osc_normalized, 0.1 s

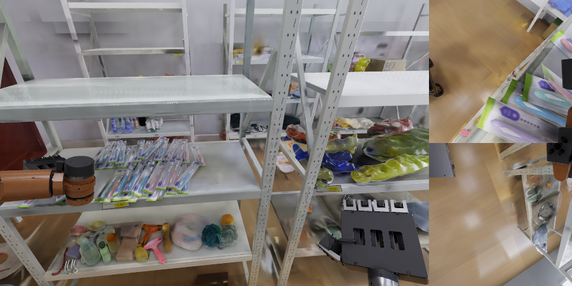R 533 -268 146, 42 -30 -85, -59 62 -51, 47, tips -96 -74 149, -100 -121 152, -76 -139 151, -37 -90 44, -18 -109 36. L 593 826 52, 3 20 -98, -23 95 19, 0, tips -98 85 137, -86 90 113, -44 79 103, -37 90 43, -18 109 35. Base. Head 14 28. Camera 86 13 619, 86 22 -47, 24 -97 0

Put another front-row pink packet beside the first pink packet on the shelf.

[0.000, 0.000, 0.000, 0.000, 0.000, 0.000, 0.39, 0.000, 0.000, 0.000, 0.000, 0.000, 0.000, 0.000, 0.000, 0.000, 0.000, 0.000, 0.000, 0.000, 0.000, 0.000, -0.039, 0.108, -0.005, 0.001, 0.006, -0.021, 1.00, 0.000, 0.000, 0.000, 0.000, 0.000, 0.000, 0.000, 0.000, 0.000, 0.000, 0.000, 0.000, 0.000, 0.000, 0.000, 0.000, 0.000, 0.002, 0.000, 0.000]
